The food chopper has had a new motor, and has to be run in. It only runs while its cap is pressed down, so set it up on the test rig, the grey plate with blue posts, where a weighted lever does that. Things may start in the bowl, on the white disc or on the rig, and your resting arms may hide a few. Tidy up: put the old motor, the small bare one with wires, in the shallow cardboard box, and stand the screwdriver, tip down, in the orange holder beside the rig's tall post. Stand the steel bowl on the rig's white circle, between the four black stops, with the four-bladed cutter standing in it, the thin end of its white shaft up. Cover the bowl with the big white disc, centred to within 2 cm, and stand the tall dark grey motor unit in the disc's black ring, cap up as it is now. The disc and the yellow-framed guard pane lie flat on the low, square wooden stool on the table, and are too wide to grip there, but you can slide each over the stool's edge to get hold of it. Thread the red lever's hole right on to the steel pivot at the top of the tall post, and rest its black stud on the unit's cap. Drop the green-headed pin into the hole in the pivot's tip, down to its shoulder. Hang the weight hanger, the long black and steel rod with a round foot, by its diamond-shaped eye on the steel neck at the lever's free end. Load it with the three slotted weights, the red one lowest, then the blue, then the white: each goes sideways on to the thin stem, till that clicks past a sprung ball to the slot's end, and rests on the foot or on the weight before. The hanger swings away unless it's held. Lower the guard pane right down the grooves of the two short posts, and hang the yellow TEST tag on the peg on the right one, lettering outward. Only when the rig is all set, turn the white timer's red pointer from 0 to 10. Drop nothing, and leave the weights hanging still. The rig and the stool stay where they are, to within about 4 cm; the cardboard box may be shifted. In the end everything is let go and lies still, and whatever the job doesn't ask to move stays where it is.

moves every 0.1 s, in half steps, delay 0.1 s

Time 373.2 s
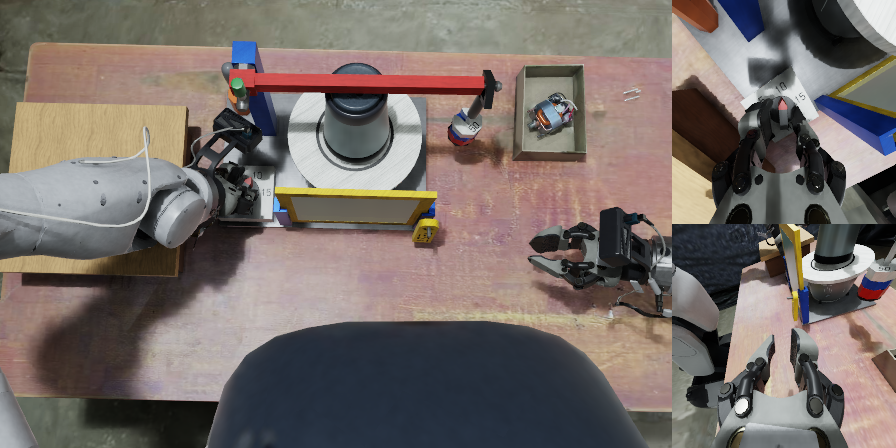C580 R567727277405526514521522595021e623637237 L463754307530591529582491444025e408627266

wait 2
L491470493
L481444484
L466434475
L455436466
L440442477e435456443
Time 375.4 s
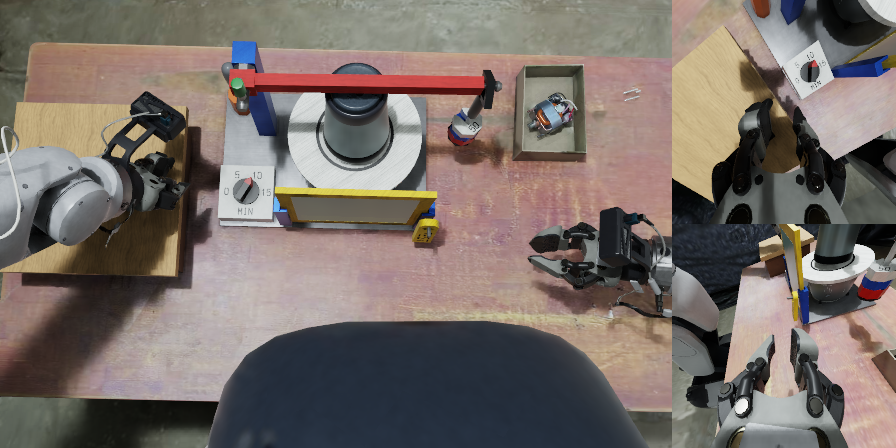C580 R567727277405526514521522595021e623637237 L440732305530591529582491444025e390611249

hold
hold
hold
hold
hold
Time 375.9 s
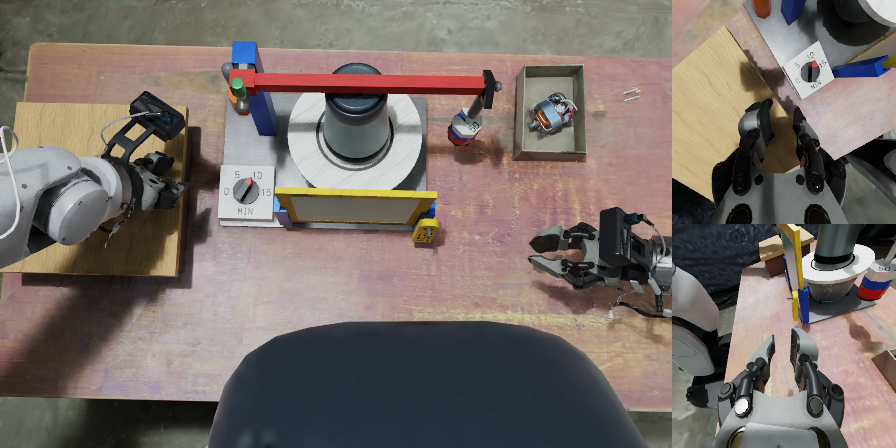C580 R567727277405526514521522595021e623637237 L440732305530591529582491444025e390611249

hold
hold
hold
hold
hold
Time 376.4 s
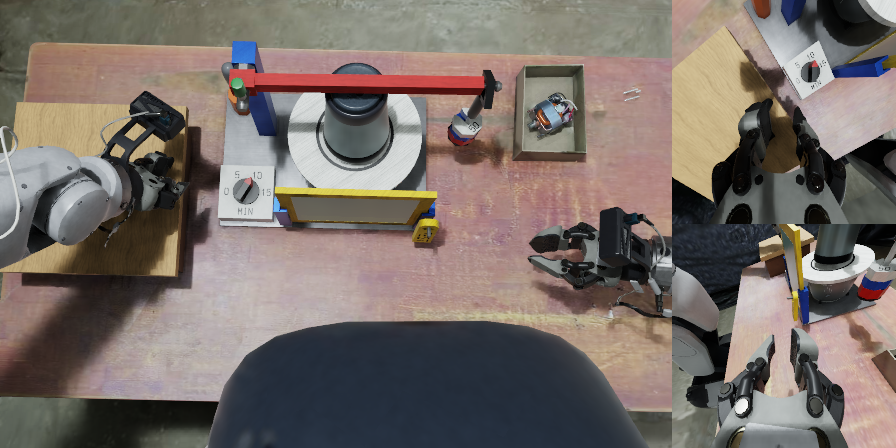C580 R567727277405526514521522595021e623637237 L440732305530591529582491444025e390611249

done
